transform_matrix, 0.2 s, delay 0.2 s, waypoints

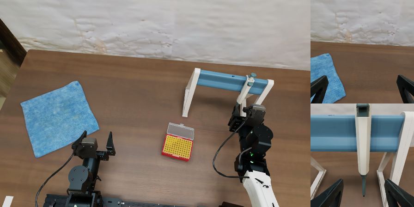R 377 -292 211, 96 -9 -26, -10 -100 -1, 60. L 242 253 179, 100 2 -8, 2 -100 6, 96. Camera 21 32 918, 45 2 -89, 8 -100 2
right matrix: 0.260 -0.096 0.961 0.377 -0.036 -0.995 -0.090 -0.292 0.965 -0.011 -0.262 0.211; gripper: 0.060
left matrix: 0.081 0.023 0.996 0.242 0.063 -0.998 0.018 0.253 0.995 0.061 -0.082 0.179; gripper: 0.096

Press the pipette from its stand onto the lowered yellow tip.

right matrix: 0.253 -0.095 0.963 0.417 -0.033 -0.995 -0.090 -0.295 0.967 -0.009 -0.255 0.201; gripper: 0.058
